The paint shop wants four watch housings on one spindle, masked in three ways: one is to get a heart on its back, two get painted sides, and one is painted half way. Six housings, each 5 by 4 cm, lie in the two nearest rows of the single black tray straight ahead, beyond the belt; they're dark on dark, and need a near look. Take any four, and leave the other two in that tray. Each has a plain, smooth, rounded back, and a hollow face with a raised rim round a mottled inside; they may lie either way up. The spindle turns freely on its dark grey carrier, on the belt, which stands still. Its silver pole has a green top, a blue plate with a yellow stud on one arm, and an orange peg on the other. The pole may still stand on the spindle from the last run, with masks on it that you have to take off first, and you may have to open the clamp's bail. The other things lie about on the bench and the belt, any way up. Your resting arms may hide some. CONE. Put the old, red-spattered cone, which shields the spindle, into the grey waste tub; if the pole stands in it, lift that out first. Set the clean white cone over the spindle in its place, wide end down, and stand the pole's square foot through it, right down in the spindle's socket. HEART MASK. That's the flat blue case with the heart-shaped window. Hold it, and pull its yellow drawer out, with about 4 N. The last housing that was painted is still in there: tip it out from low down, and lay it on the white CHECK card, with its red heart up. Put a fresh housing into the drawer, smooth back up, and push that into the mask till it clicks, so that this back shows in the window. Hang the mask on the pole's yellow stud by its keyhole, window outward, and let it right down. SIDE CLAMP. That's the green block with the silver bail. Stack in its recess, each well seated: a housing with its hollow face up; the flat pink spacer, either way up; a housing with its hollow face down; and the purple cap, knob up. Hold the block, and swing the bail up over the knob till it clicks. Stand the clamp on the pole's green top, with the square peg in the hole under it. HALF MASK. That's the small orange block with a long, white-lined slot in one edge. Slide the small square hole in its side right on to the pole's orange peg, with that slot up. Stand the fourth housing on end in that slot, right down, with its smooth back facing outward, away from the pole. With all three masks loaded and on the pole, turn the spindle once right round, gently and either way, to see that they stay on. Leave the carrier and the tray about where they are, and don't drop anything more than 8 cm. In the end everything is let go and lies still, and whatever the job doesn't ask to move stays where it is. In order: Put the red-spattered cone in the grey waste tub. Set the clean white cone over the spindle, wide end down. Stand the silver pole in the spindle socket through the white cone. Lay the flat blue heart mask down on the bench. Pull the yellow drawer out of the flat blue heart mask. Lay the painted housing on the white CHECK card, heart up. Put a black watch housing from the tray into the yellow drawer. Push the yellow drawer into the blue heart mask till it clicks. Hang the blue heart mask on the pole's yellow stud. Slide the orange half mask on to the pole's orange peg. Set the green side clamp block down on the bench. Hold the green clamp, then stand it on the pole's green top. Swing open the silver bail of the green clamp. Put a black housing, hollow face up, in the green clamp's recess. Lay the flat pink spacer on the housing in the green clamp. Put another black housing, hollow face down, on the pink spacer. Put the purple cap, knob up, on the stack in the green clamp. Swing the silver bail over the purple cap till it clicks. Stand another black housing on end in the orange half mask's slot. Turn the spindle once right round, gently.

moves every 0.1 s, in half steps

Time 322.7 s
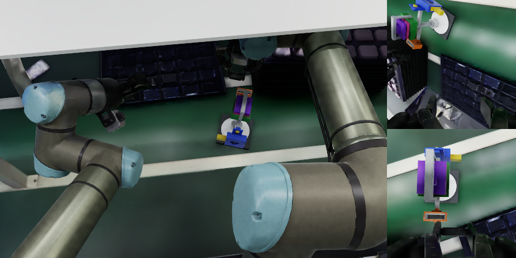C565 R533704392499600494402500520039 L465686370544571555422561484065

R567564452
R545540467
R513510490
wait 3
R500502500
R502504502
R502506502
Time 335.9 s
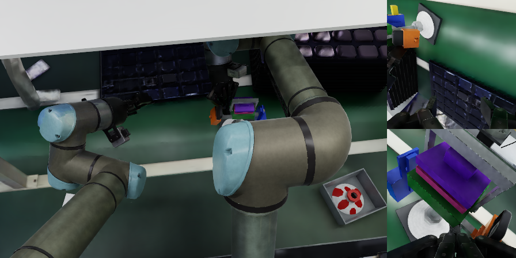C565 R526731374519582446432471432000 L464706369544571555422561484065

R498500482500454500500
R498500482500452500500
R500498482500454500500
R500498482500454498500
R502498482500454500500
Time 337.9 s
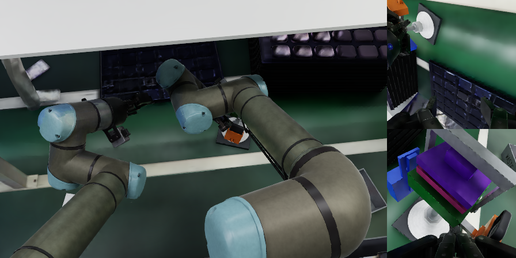C565 R530731364557582496534471410000 L464706369544571555422561484065

R504500497500484500500
R504500497500486500500
R504500497500486500500
R504500497500486500500
R502500498500490500500
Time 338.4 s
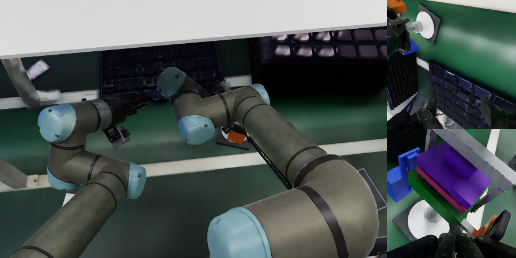C565 R531731363557582502544471415000 L464706369544571555422561484065

R504500499500490500500
R504500497500488498500
R504500497500486498500
R504498497500486500500
R506500499500486500500
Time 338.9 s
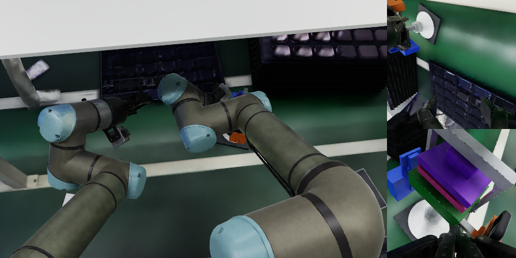C565 R532731363557582508552472419000 L464706369544571555422561484065

R506500497500484500500
R506500497500488500500
R502498498500492500500
hold
hold
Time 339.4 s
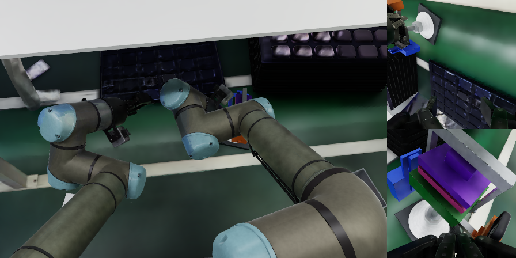C565 R532730362556582512557472423000 L464706369544571555422561484065

hold
hold
R506502497500484500500
R513502496500466500500
R519500494500454500500
R518498498500454498500
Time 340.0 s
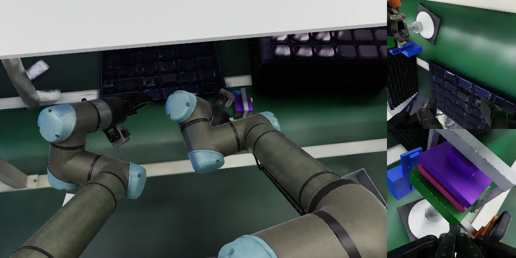C565 R535731362553582523572472436000 L464706369544571555422561484065

R518498500500454500500
R518500500500454500500
R520500501500454500500
R518500502500454500500
R518500504500454500500
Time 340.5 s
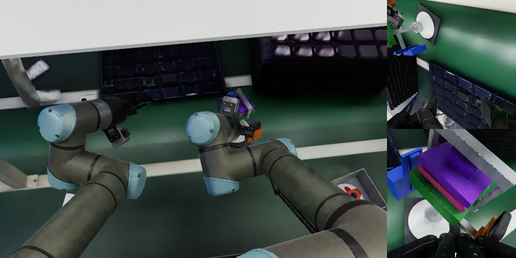C565 R538731362541582540590471466000 L464706369544571555422561484065

R517500506500454500500
R517500506500454500500
R515498506500454500500
R515498508500454500500
R515500510500454500500
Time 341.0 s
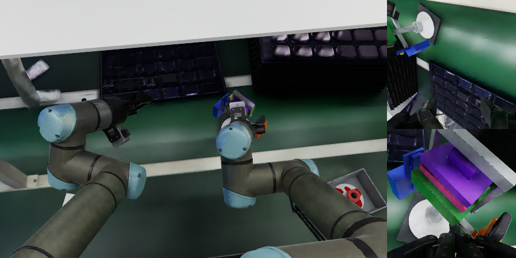C565 R542731363524582552596471501000 L464706369544571555422561484065

R515500512500454500500
R515500512500454500500
R513498512500454500500
R512498514500454500500
R510498513500454500500
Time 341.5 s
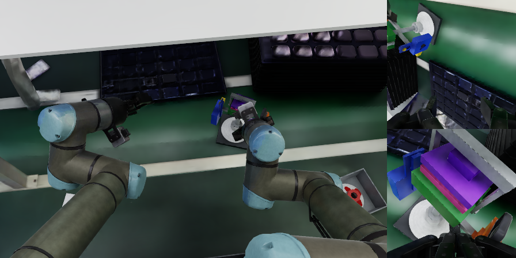C565 R545731366503582557589471536000 L464706369544571555422561484065

R510500515500454500500
R508500515500454500500
R508500515500454500500
R508498517500454500500
R506498519500454500500
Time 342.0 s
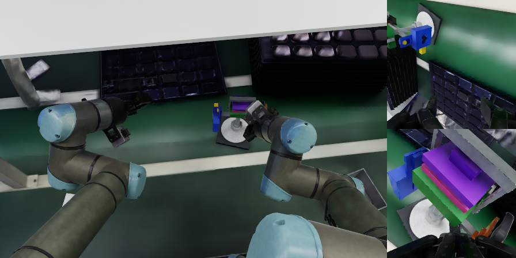C565 R546731369482582554570472566000 L464706369544571555422561484065

R503498521502454500500
R504500519502454500500
R502500518500454500500
R502500518500454500500
R499500520500454500500
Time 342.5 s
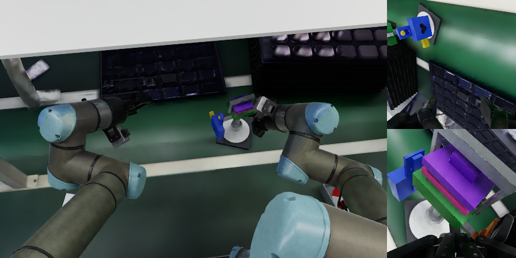C565 R546731373464582545541471586000 L464706369544571555422561484065

R500500518500454500500
R496498518500454500500
R496498518500454500500
R494500517500456500500
R494500517500454500500
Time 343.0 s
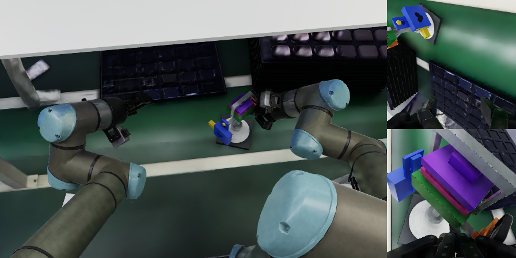C565 R545731377451582529508471595000 L464706369544571555422561484065

R492500515500454500500
R490500515500454500500
R493500511500472500500
R493500509500474500500
R493500507500474500500
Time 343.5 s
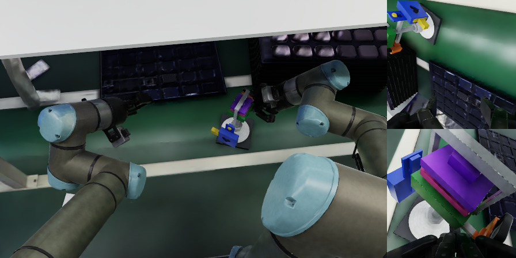C565 R544730379445582514481471594000 L464706369544571555422561484065

R493500509500468500500
R493502507500472500500
R493500507500474500500
R491500507500476500500
R493500505500480500500
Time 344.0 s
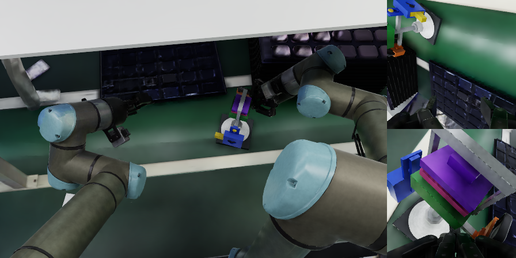C565 R542730381443582502461471588000 L464706369544571555422561484065

R494502503500482500500
R496502503500482500500
R495502505500482500500
R495500505500484500500
R496500503500486500500
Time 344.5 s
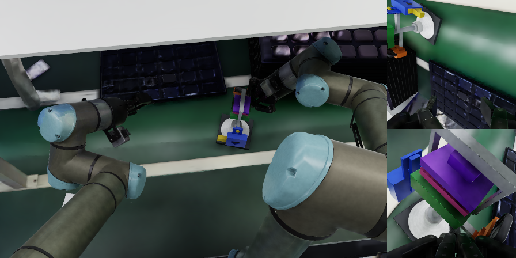C565 R541730382443582494450471581000 L464706369544571555422561484065

R496500501500486500500
R498502502500490500500
R496500501500490500500
R496500503498490500500
R494500503500486500500
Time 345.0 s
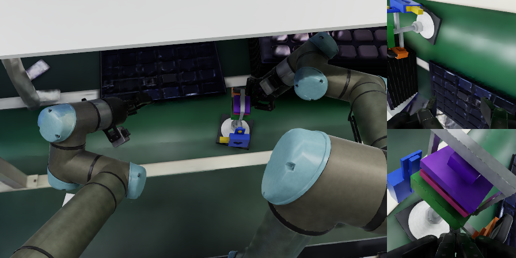C565 R540730382444582489443471577000 L464706369544571555422561484065

R496502503500486500500
R496502501500486500500
R496500503498486500500
R496500501500488500500
R496500501500492500500
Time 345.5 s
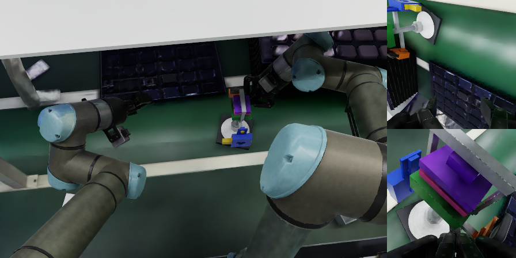C565 R539730382446582483435471570000 L464706369544571555422561484065

hold
hold
hold
hold
R525464509
R548428516
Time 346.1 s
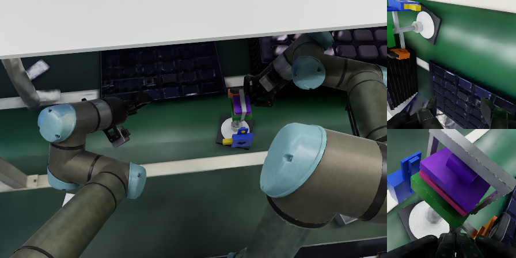C565 R541727383446582482434472570000 L464706369544571555422561484065

R550424517
R529450508
R514472504
R512472504
R508472503
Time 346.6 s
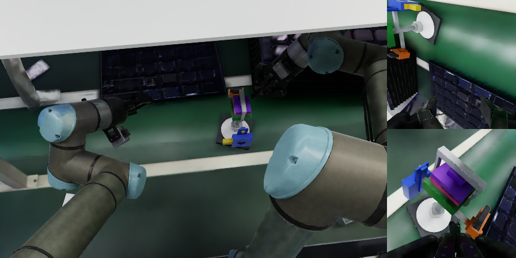C565 R546717385446582482434472570000 L464706369544571555422561484065

R506472501
R504468501
R504462501
R502470500
R502484500
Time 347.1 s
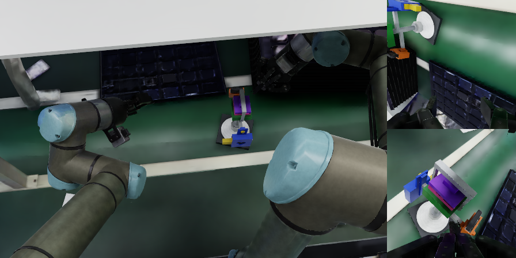C565 R547711385446582482434471570000 L464706369544571555422561484065

R502496500
hold
hold
hold
R502486500500502500540
R500474500500502500540
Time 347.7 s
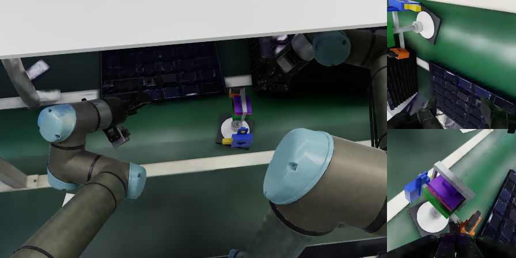C565 R547710385446582483435472570006 L464706369544571555422561484065

R500466500500500500540
R498466502500500500540
R500466502500500500540
R498464500500500500534
R498464500500500502522
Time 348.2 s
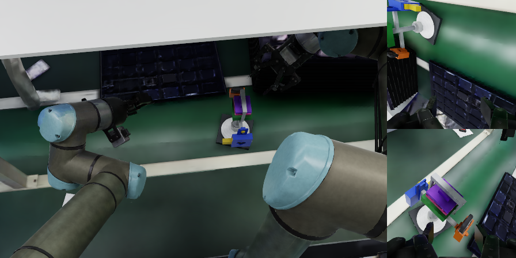C565 R547702385446582483435472570065 L464706369544571555422561484065

R498466500500500500510
R498478500
R500490500
hold
hold
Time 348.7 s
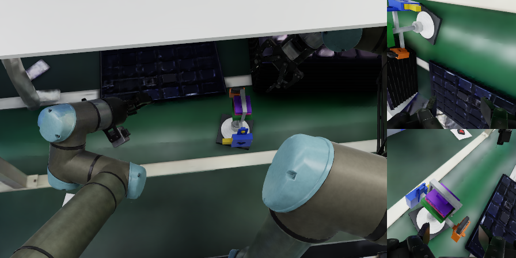C565 R547698385446582483435472570070 L464706369544571555422561484065

hold
hold
hold
hold
hold
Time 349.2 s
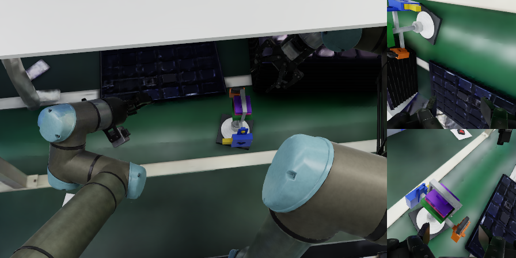C565 R547698385446582483435472570070 L464706369544571555422561484065

hold
hold
hold
hold
hold
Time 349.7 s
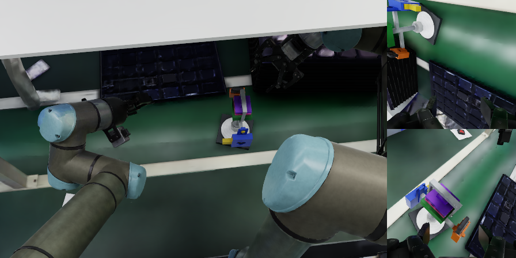C565 R547698385446582483435472570070 L464706369544571555422561484065

done
